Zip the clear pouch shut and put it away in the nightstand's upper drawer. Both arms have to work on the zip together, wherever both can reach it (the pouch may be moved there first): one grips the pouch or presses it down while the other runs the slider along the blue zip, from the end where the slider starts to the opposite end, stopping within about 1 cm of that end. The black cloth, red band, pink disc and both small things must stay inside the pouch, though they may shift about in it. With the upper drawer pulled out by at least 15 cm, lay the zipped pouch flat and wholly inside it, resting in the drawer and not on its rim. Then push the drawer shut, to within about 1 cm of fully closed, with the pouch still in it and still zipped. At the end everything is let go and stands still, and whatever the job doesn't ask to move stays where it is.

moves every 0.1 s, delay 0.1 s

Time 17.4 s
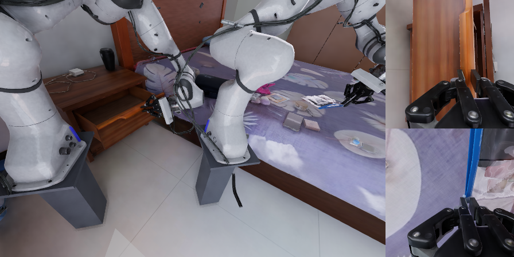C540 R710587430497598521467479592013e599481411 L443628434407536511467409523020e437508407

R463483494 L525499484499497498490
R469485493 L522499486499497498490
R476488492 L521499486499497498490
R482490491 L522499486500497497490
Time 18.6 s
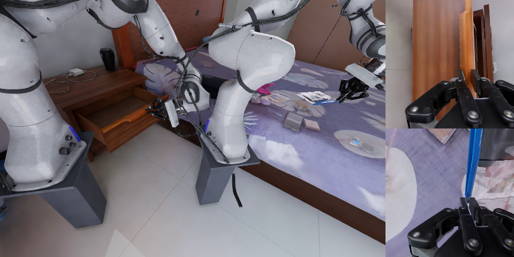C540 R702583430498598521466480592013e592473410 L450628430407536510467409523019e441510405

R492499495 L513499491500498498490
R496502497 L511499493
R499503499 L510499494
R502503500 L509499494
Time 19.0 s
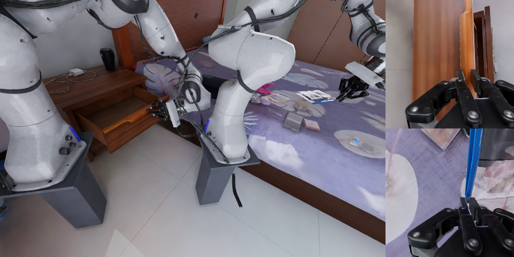C540 R699581428498598521467479592013e590471409 L451628429408537509466409523019e442510405

R503503501 L509499494
R503502500 L509499494
R503502500 L509499494
R503502500 L509499494
R503502500 L508499495
R504502500 L506499496
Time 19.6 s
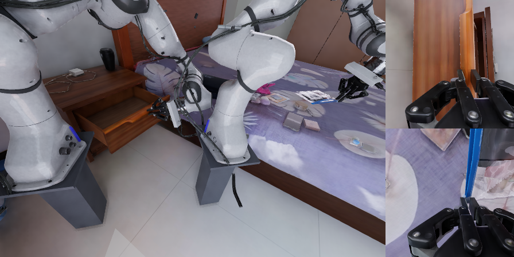C540 R699582428498598521467479592013e590470409 L452628428408537509465409523019e442510404

R504502500 L503499498
R504502500
R504502500
R504502500 L498499501
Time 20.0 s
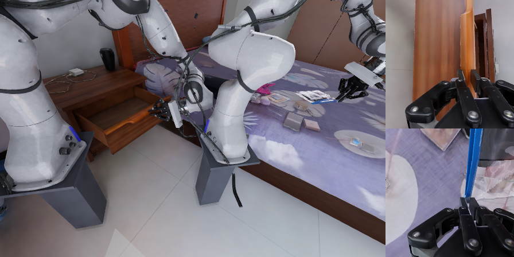C540 R699582428498598521467479592013e590470409 L454628427408538508465409523019e443511404

R504502500 L498499501
R504502500 L498499501
R504502500 L498499501
R504502500 L498499501
R504502500 L498499501
R503502500 L498499501
R503501500 L498499501
R502501500 L498499501
L498499501
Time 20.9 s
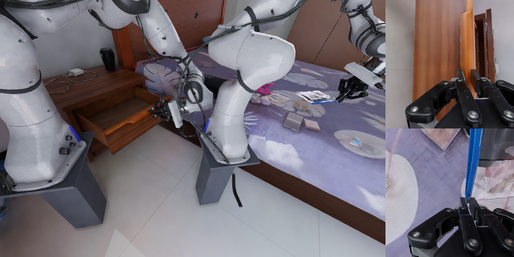C540 R699582428498598521467480592013e590471409 L454628427408538508465409523019e443511404

L498499501
L498499501
R488499507501499500490 L498500501500500500522
R475498514501497500490 L498500501500500500522
R462497521501496500490 L498501501500500500522
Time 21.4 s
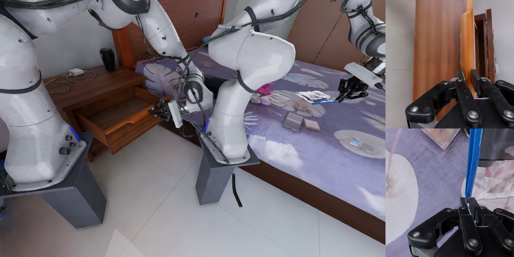C540 R699582429498598521467480592013e590471410 L453627428408538508465409522024e443510404

R460496520501497500490 L500505500499500499513
R453494521501497500490 L502509498
R449492520502497500490 L504511497
R444491521502497501490 L505511497
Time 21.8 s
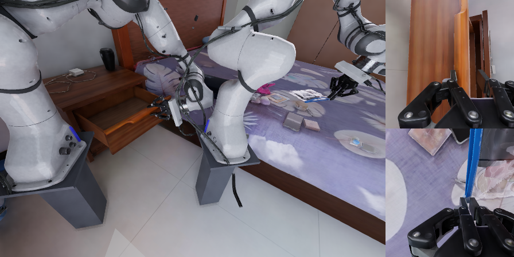C540 R692583435498598519464481591013e586468411 L453625428407536508466408521042e443510404

R450491516502497501490 L505511497
R449491516502497501490 L511507497498501498500
R448492516502497500490 L517503497498502497500
R445492518503497500490 L523499497498502497500
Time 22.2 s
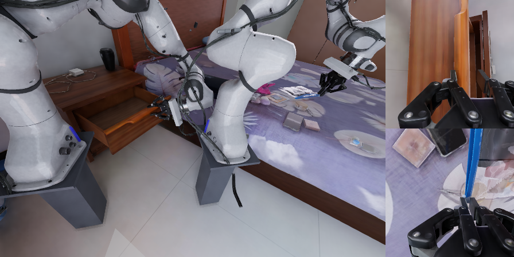C540 R681582442497598519461481590013e579463409 L453625428407537507466408521042e443509404

R451493515503497501490 L521502497498502497500
R449493516503497501490 L515500498496505496500
R449493516502497501490 L509498500495508494500
R445493519502497500490 L504493502493510493500
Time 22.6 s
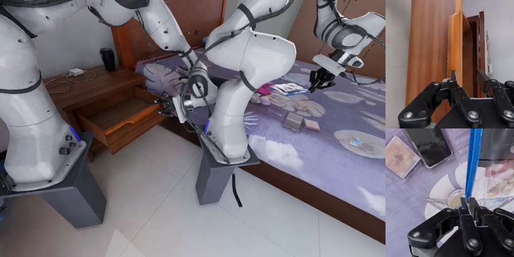C540 R670581448496598519458481589013e573459407 L458619429408538508464409521042e443507402

R452493516502497500490 L501496501494509493500
R450493517503497501490 L498496503493510491500
R449493517503497501490 L496498504493511489500
R445493518503496501490 L494497505492513488500
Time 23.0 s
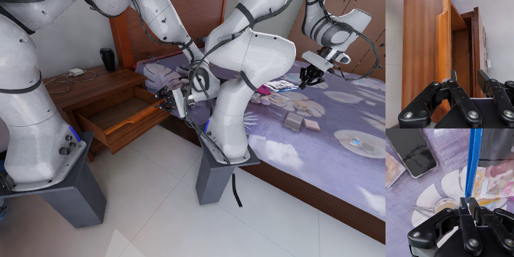C540 R660580454496598518455482588013e568455404 L459612430409540511463410525042e441500401

R452494515503497501490 L494501505493512489500
R451494515503497501490 L494499505493513489500
R450494515503497501490 L495498505493514489500
R446494517502496501490 L496497506493515488500
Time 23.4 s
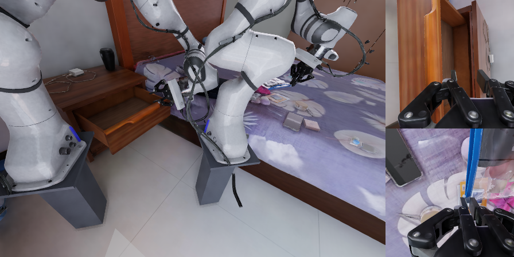C540 R649580460495598519453481586013e564453400 L457605431413547515459414531042e435490400

R452494514502497501490 L498500505494513489500
R451494514502497501490 L498499505494513489500
R450495513503497501490 L498498506493514489500
R446495514503496501490 L498497506493515488500
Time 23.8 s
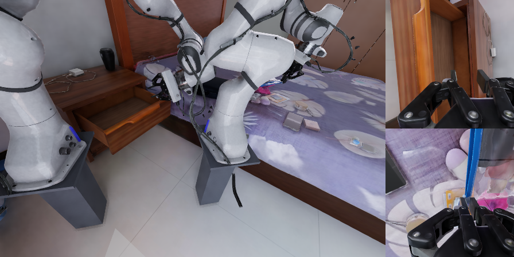C540 R636579467494598518450481584013e560451396 L455599433418553520456418537042e428480397

R453496510503497501490 L499500505493513489500
R451496510502497501490 L498500506494514489500
R450496510502497501490 L497500507493514489500
R446496511502496501490 L497500507493515488500
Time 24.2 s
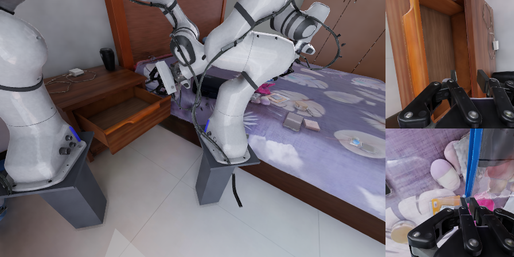C540 R626579471494598519447481583013e558449393 L453594435422558523454422542042e423472393

R453497508502497501490 L499502506494513490500
R452497507502497501490 L498502507494514489500
R450498506502497501490 L498502507493515489500
R446498507502497501490 L497501508493515488500
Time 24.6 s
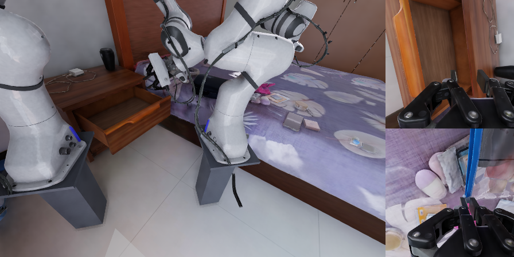C540 R613579477493598518444481581013e555448391 L449590438429565527452427549042e416464387

R453498505502497501490 L499502507494514490500
R452498504502497501490 L498502507494514489500
R451498503502497501490 L498503507494514489500
R447498504501497501490 L497503507493515488500
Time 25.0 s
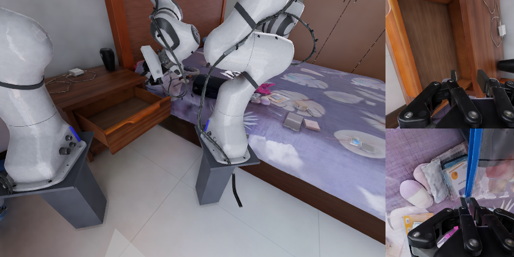C540 R603579481493598519442481579013e553448389 L446587441434569529452431555042e411459382

R454498502501497501490 L499503505494513490500
R454499502501497501490 L498503505494513489500
R453500501502497501490 L499503505494514489500
R449500501501497501490 L498503505493514488500
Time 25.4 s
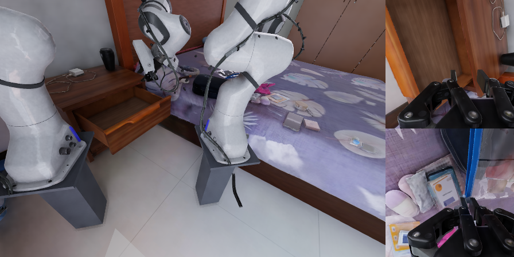C540 R591579485492598518440480578013e551447388 L442585444441574532453436561042e408454374

R456500499 L500503504494512489500
R455500499501497500490 L499503504494512489500
R454500498501497500490 L499504505494513488500
R449501499501497501490 L498504507494514488500
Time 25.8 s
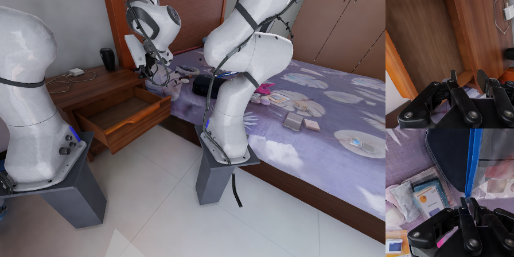C540 R579580488492598518438481576013e550447388 L438583446448579533454441566042e406451367

R456501497 L499504506494513489500
R456501497501497501490 L498504507495513489500
R455501496 L498504508495513488500
R451502497501497501490 L496505510494514487500
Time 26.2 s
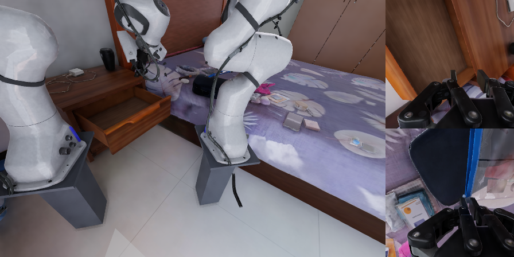C540 R566580490491598518436480574013e548447388 L433582449455583533456447572042e405449361

R458502495 L498505508495512489500
R458503495 L497505510496512488500
R457503495501498501490 L498505510496513488500
R452504496500497501490 L497505511495514487500
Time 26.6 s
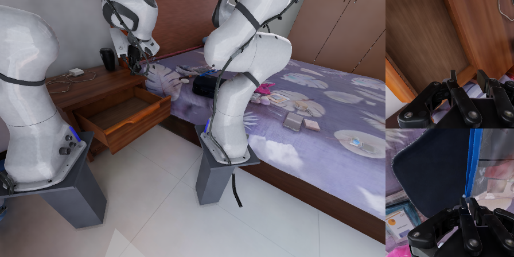C540 R554581492490598519434480572013e546447389 L428582452462587532458453577042e404448357

R460505495 L499505510496512489500
R459506495 L498505511497513488500
R459508496500498500490 L498505512497513488500
R454509497 L496505513497514487500
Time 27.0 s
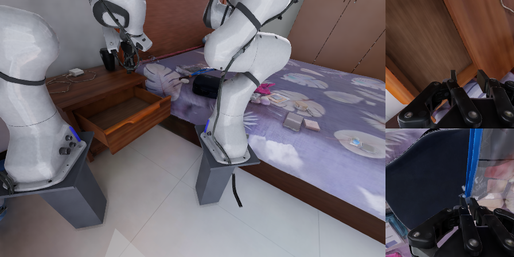C540 R541581493489598519432479570013e544447389 L423582455470591531460459582042e402448356

R462509496 L498504512498512489500
R462509496500498500490 L497504513498512489500
R461509497500497500490 L497503514498513488500
R456509499500497500490 L495503516498514488500
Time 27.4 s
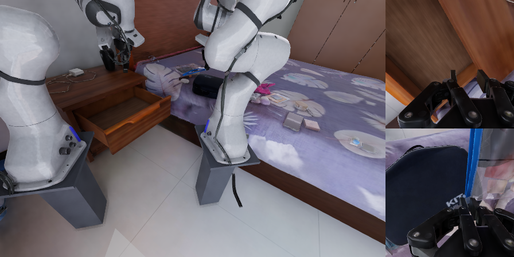C540 R528583494489598519431479569013e541448391 L418583457479594528464466587042e401448356

R463508499 L496503515500512489500
R461508500499498500490 L494504516500512490500
R460509500499498500490 L493505517500512489500
R456509501499497500490 L491505519500513489500
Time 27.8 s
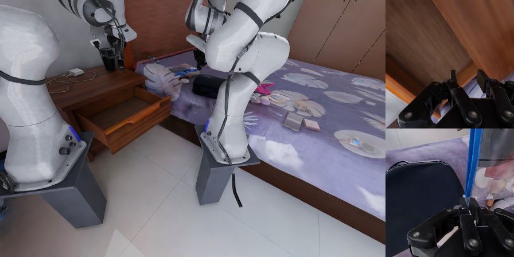C540 R516584494488598519429479567013e539448394 L413582460488596525468473591042e399448357

R463508500 L493506518501511491500
R462509500 L491506521501511491500
R461509500499498499490 L490506523501512491500
R456510500500497499490 L487506527500512490500
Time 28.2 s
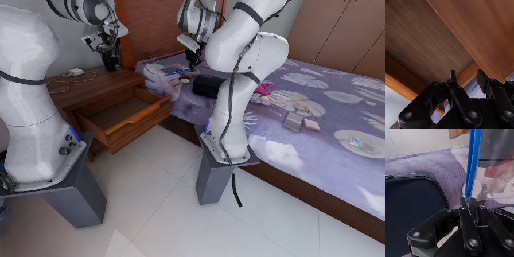C540 R504586494488598518427479565013e536449397 L409582461498598522473479594042e398448358

R462509499 L487506525501510493500
R461510499 L485507525500510493500
R460510500499498500490 L484507525499510493500
R456510501 L482506526498511492500
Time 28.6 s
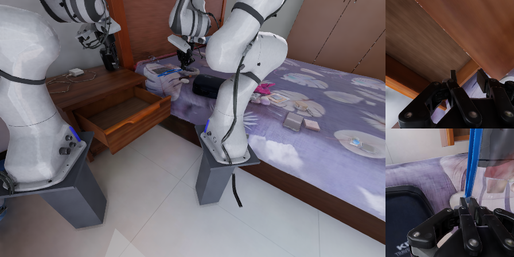C540 R491587495488598518426479563013e532451401 L405582465508598519480482596042e396448361

R463509500 L484506525499509493500
R462509500499498500490 L482507526499509493500
R460510500499497500490 L481508526499510493500
R455510500499497499490 L478508526498510493500
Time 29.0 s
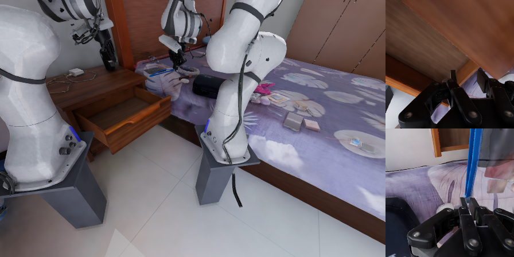C540 R479589495487597518424478562013e528453405 L400581468516598515487487598042e393449364

R463509499 L480508525499509494500
R462510499499498499490 L479509525499508493500
R461510499 L479509526499509493500
R457510500498498499490 L476509526499510492500
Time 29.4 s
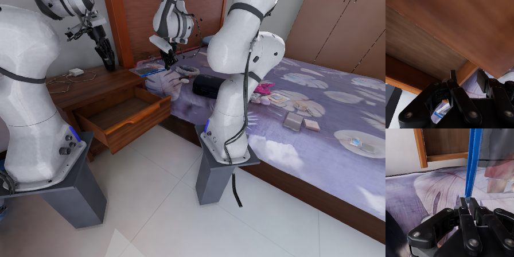C540 R467590496486597518423478560013e524456408 L396581471522597511493491599042e389451368

R464509499498498499490 L478510525499508494500
R464510499498497499490 L477511525499508494500
R463510499497497498490 L476512525499508493500
R458510498497497498490 L474512526499509493500
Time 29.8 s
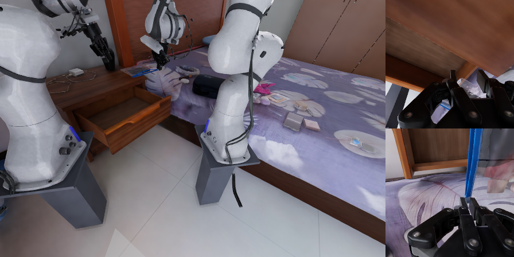C540 R455592497485597519422476558013e519459411 L391580474529595505500494600042e385453372

R465509497497498498490 L476512524499507494500
R463510497497498498490 L474513525499508494500
R462511498497498497490 L474514525499508494500
R458511498498498497490 L471514526498509494500
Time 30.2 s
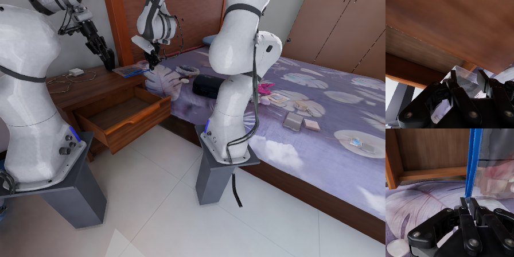C540 R443594497484597518421476556013e513463414 L387579478536593500507497600042e380456377

R465509498498498497490 L472515523499508495500
R465511499498498497490 L470517524499508495500
R464512500498498497490 L468518524498509495500
R460513501498498497490 L466518525498510495500
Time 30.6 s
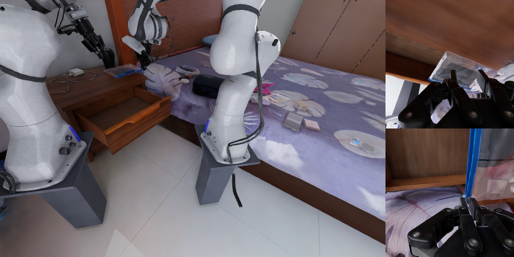C540 R430595497483597518419476554013e508467417 L382578481543590495513499599042e374460382

R469512500498498497490 L470519522499508497500
R470518501498498497490 L478532519500505499500
R471525501498499496490 L487544514500503501500
R473526501498499496490 L492547510501503502500
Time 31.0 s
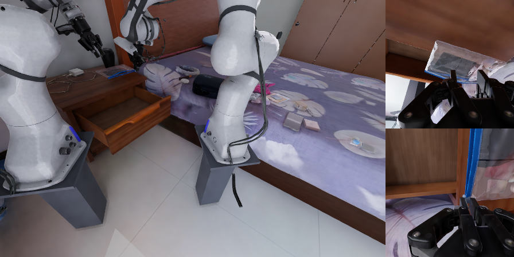C540 R418599497482597517418476552013e501474420 L378580485548587490519501598042e369466388

R475532501498499496490 L494551510501502502500
R480534501499499497490 L494551512503502503500
R485533502499500497490 L494550513503501504500
R490526502499500497490 L493544512503501505500
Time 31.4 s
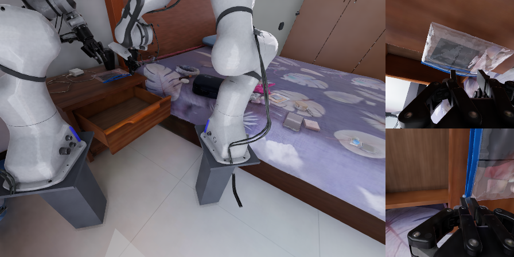C540 R411607497483597516418477552013e496481422 L380589484550586488520502598042e367469391

R494516501 L492541512503501505500
R498508500 L491538511504501505500
R501503499 L490536511504501505500
R502501498 L490535510503501505500
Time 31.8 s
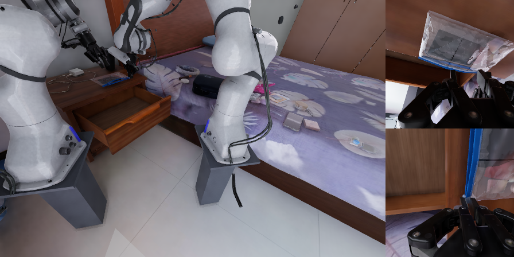C540 R409611499483597516418477552013e493485424 L381594485550586488520502598042e366472393

R503501497 L490534509503501505500
R503502496 L490534509503501505500
R504503496499500497490 L490534509504501505500
R504503496499500497490 L489534509504501505500
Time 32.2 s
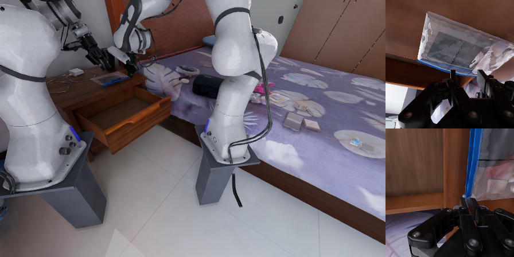C540 R409611499483597516418477552013e493485424 L382597485550586488520502598042e366473394

R504503496 L489531509503501505500
R504502496 L489528508503501505500
R504502496 L488525508503501505500
R503501497 L488524509504501506500
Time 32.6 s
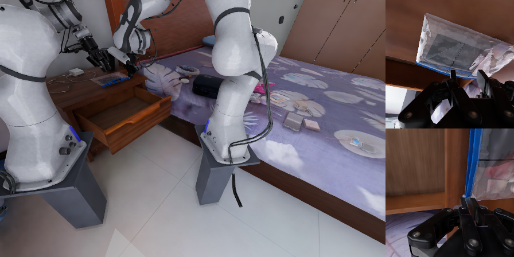C540 R409611499484597516418478552013e493485424 L382599485550585488520502598042e365474395

R502501497 L488524509504501506500
R502501498 L488524509503501506500
R501500498 L488524508503501505500
R501500498 L488523508503501505500
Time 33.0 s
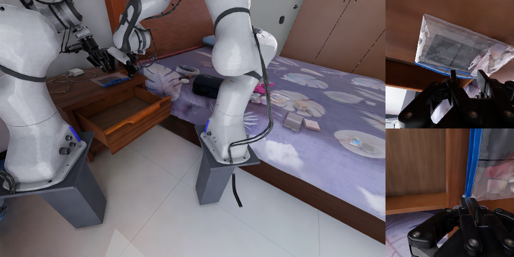C540 R409611498485598516417479552013e493485424 L382599485550586488520502598042e365474395

R501500498 L487523508503501505500
R502500498 L487523508503501505500
R502500499 L487523508503501505500
R502500499 L487523508503501505500
R501500498 L487523508503501505500
R501500498 L490521507503501504500
R501500498 L493515506502501503500
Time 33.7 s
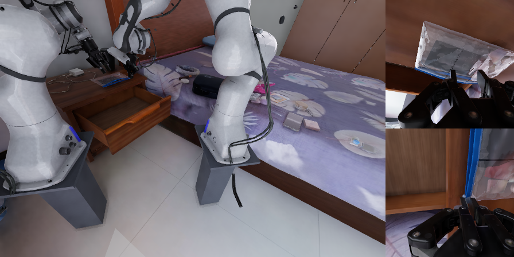C540 R409611498485598516417479552013e493485424 L380603486547587489521501598042e365475396

R501500498 L497508505
R501500498 L497502505
L497500504
L497500503
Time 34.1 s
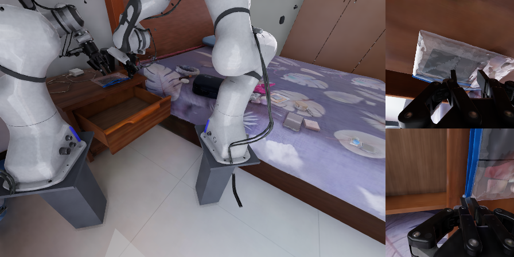C540 R409611498485598515417479552013e493485423 L380605486547588489522501598042e365477397

L497500502
L498501502
L498501502
L498500502
L498500502
L498500502
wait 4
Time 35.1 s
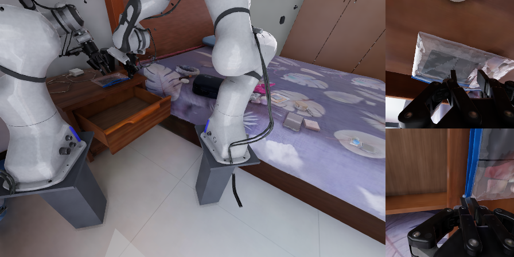C540 R409612498485598515417480552013e493485423 L379605487546588489522500598042e365477398

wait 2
R500501500 L500507500
R500502500 L500514500
R500503500 L501520499
R500505500 L501523499
R500506500 L501521500
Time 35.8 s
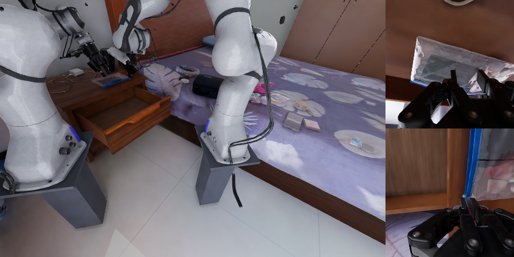C540 R410612498486598515417480552013e493485423 L379609487546588490521500598042e365478399

R500506501 L500519501
R496505498 L500516501
R493503495 L499515501
R491502493 L499513501
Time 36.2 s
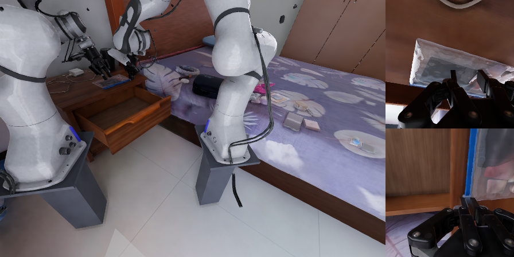C540 R410613497486598514417481553013e492486424 L379612487546588490522500598042e364480400

R490502491 L499512501
R490502490 L499512500
R490501490 L499512500
R489502488 L499512500
